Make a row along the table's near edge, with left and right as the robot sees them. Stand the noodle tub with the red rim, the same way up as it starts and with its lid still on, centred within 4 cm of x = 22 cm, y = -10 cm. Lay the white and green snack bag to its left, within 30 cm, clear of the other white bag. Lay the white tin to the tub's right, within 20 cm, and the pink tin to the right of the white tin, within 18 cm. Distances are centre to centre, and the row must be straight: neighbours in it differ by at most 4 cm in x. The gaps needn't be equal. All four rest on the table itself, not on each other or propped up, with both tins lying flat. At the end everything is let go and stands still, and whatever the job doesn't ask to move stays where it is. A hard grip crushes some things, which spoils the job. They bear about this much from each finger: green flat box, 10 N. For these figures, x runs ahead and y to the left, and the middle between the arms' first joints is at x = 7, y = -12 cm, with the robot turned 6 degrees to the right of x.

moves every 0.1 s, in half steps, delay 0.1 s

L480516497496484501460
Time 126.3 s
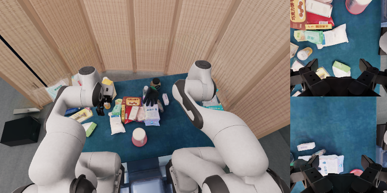C557 R561702366498600501505501400085e567620246 L438706358500600497502497400085e442620242

L461530492491466503460
L437552488485450506460
L429558489483440507460
L425562490481438507467
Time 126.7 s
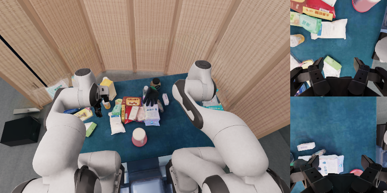C557 R561702366498600501505501400085e567620246 L428713355500599489532490406058e444618248

L425560490483438507477
L425556490482438509486
L425558490482438509500
L425558490479440515500
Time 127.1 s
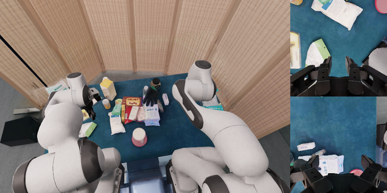C557 R561702366498600501505501400085e567620246 L413726352503597476572481433030e444613264

L425560490479442519500
L427558490478442523500
L425558490480442523500
L423558490480444521500
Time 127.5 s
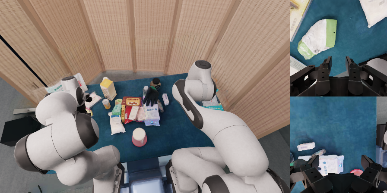C557 R561702366498600501505501400085e567620246 L397739348504593463596486475030e437612283

L426558492480444521500
L444542495485458516500
L462528498490474511500
L486508500495488505500
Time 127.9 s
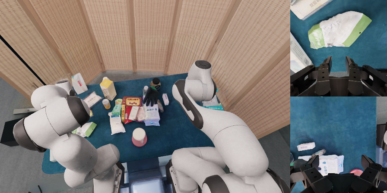C557 R561702366498600501505501400085e567620246 L384750346507588454599498512030e427615298

L494500497
hold
hold
hold
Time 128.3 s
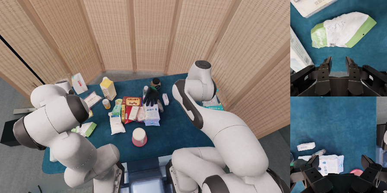C557 R561702366498600501505501400085e567620246 L383750346507588452599500515030e425616300

L493520505
L486544510
L486560512
L489554508
L495534505
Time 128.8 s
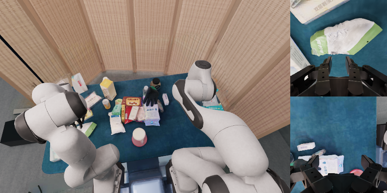C557 R561702366498600501505501400085e567620246 L381759348508587452599500515030e422619306

L496528501
L498520500
L498514500
L498504502
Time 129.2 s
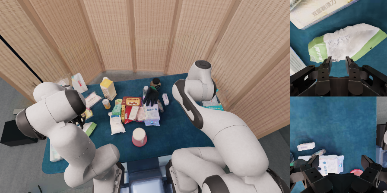C557 R561702366498600501505501400085e567620246 L381764348507587452599500515030e419621309

L498504502
L498504502
L500506500
L498506500
L498506500
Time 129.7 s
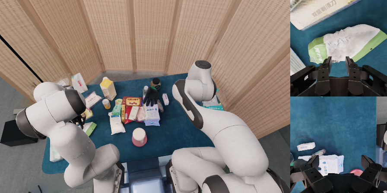C557 R561702366498600501505501400085e567620246 L381765348507588452599500515030e419621310

L498506502
L500506502
L510504485
L521506469
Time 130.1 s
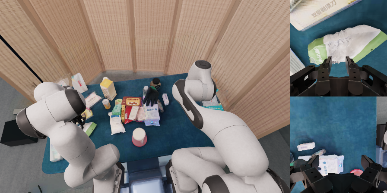C557 R561702366498600501505501400085e567620246 L381765348507587452599500515030e419621309

L532506452
L535508449
L538508451
L540506454
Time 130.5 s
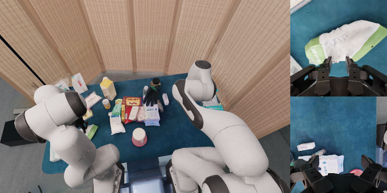C557 R561702366498600501505501400085e567620246 L387766339507587452599500515030e422619305

L544506454
L544506454
L545504457
L549502457
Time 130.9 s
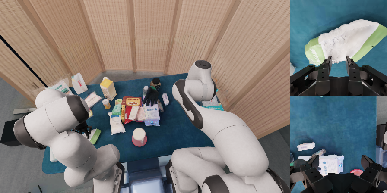C557 R561702366498600501505501400085e567620246 L396767330507587452599500515030e426616299

L551502460
L553504462
L554504466
L554502468
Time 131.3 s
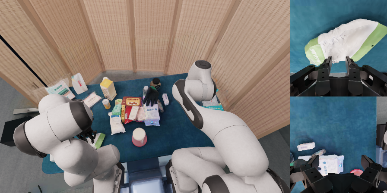C557 R561702366498600501505501400085e567620246 L405767322507587452599500514030e431614292

L535502481
L529502484
L527504486
L533504483
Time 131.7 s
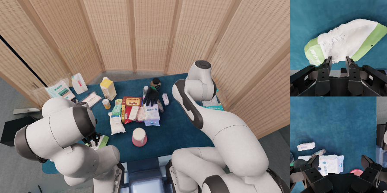C557 R561702366498600501505501400085e567620246 L412767318507587452599500515030e434613288

L529504486
L522502491
L517502493
L517502493
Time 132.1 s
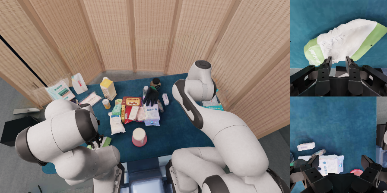C557 R561702366498600501505501400085e567620246 L417767316507587452599500515030e436612286

L517502493
L517502493
L517502493
L511504494
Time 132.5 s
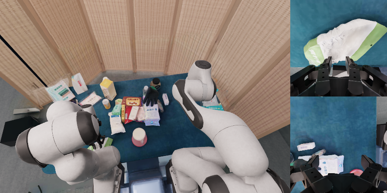C557 R561702366498600501505501400085e567620246 L420767314507587452599500515030e438612284

L507504497
L502502498
hold
hold
L500500500
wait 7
R480512489 L500484500
R459522479500498500500 L500466500
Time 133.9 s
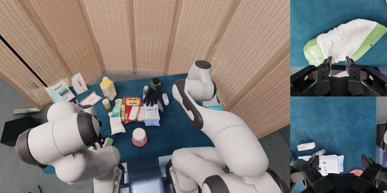C557 R561703366498600501505501400085e567621246 L421767314507588452599500515030e439612282

R425542462500496500500 L500448500
R408550453500496498500 L502444500
R397558447500496498500 L502456500
R395558449500496500500 L502468500
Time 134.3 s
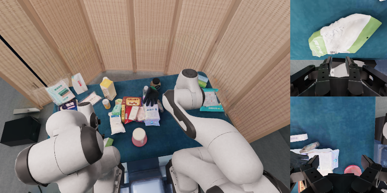C557 R545711358499600500508500400085e568622242 L421758314507588453599500515030e443612271

R395560449500496500500 L500484502
R395560449500496500500 L500492502
R391560446500496500500
R393560448500496500500
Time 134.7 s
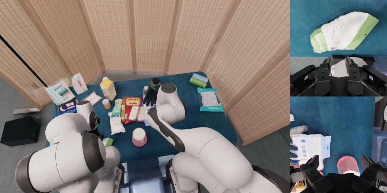C557 R523723346499600500512500401085e571622243 L421755314507588453599500515030e445613266

R402554454
R410552457500496500500
R436534471
R456524481
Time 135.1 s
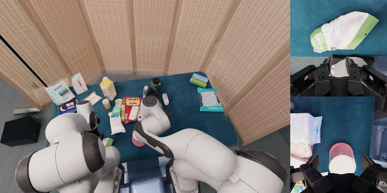C557 R504734336500600500515500401085e569618251 L421754314507588452599500515030e445613266

R483508493
R494504497
hold
hold
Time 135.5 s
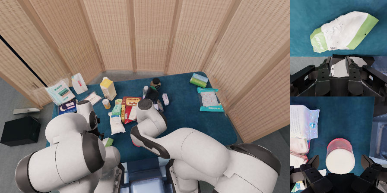C557 R501736335500600500515500401085e567617254 L421754314507588452599500515030e445613266

R502522500
R504542499
R504560499
R502558500
R500546502
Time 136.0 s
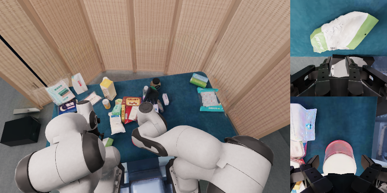C557 R502745334500600500515500401085e564615260 L421754314507588452599500515030e445613266

R498540500
R492532499
R488530498
R484518499
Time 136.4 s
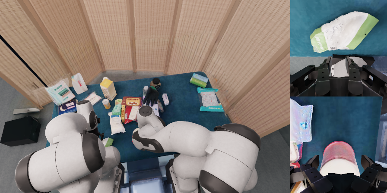C557 R501752334499600500515500401085e559613268 L421754314507588452599500515030e445613266

R480508501
R478500498
R480500497
R490502498
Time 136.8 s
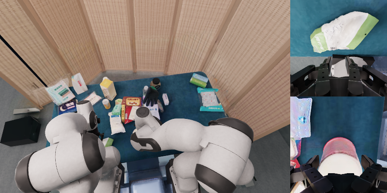C557 R497754334499600500515501401085e556613272 L421754314507588452599500515030e445613266

R496502499
hold
hold
R500502500498500498460
